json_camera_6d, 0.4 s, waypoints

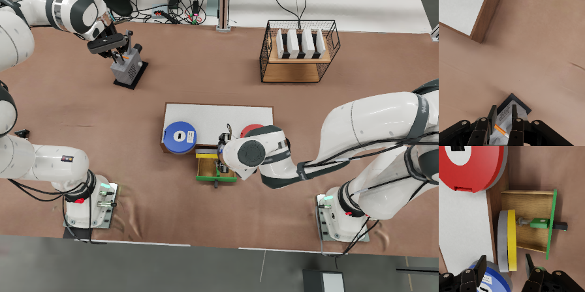R -2 29 1002, -25 5 97, -4 100 -6, 58. L -402 -349 1042, -1 40 91, -92 36 -17, 26. Camera 1116, 1 -40 -92
{"right": {"position": [-0.002, 0.029, 1.002], "rotation": [0.967, 0.059, 0.250, -0.044, 0.997, -0.063], "gripper": 0.058}, "left": {"position": [-0.402, -0.349, 1.042], "rotation": [0.394, 0.842, -0.368, -0.919, 0.357, -0.167], "gripper": 0.026}}

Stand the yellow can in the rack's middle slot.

{"right": {"position": [-0.018, 0.032, 1.058], "rotation": [0.966, 0.065, 0.250, -0.050, 0.996, -0.067], "gripper": 0.058}, "left": {"position": [-0.402, -0.349, 1.042], "rotation": [0.394, 0.842, -0.368, -0.919, 0.357, -0.167], "gripper": 0.026}}
